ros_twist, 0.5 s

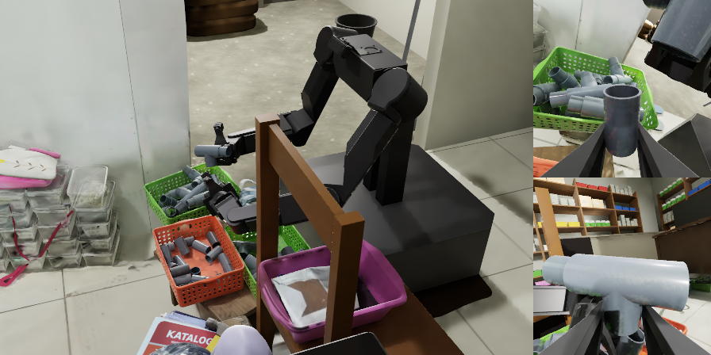R 488 -72 259, 56 75 34, 83 -53 -20, 36. L 501 -18 174, 1 -96 -28, -91 -12 39, 29. Camera 859 1489 1279, -28 -78 -56, -94 34 0

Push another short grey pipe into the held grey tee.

right_twist: {linear: {x: 0.000, y: -0.001, z: -0.002}, angular: {x: 0.00, y: 0.00, z: 0.01}}
right_gripper: {position: 0.001}
left_twist: {linear: {x: -0.012, y: -0.016, z: 0.025}, angular: {x: -0.01, y: -0.01, z: -0.01}}
left_gripper: {position: 0.000}
